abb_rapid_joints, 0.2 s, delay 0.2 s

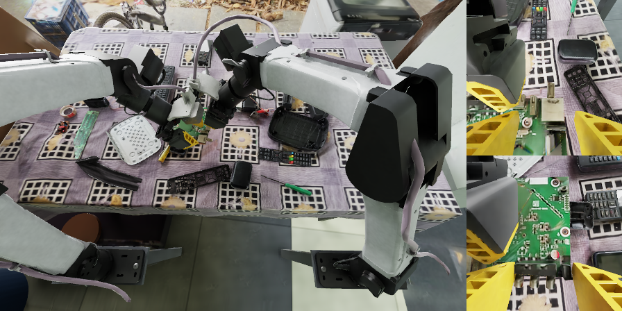R joints 36 129 108 -43 -24 -40, 390 62 98, 8 57 -82, 99 -14 0, 54. L joints -16 108 75 -50 45 78, 319 95 106, -10 -70 -70, -99 14 0, 51. Camera 54 -5 542, 42 0 -91, 2 -100 0
T_ROB_R: MoveAbsJ [36.1,128.7,107.8,-43.3,-24.3,-40.2], vmax, fine, tool0;
T_ROB_R: g_MoveTo 54.0;
T_ROB_L: MoveAbsJ [-16.5,107.8,75.4,-49.8,45.2,78.4], vmax, fine, tool0;
T_ROB_L: g_MoveTo 51.4;

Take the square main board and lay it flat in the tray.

T_ROB_R: MoveAbsJ [36.1,128.5,107.7,-43.2,-24.3,-40.3], vmax, fine, tool0;
T_ROB_R: g_MoveTo 13.7;
T_ROB_L: MoveAbsJ [-17.4,108.5,74.0,-47.0,44.3,76.7], vmax, fine, tool0;
T_ROB_L: g_MoveTo 50.2;
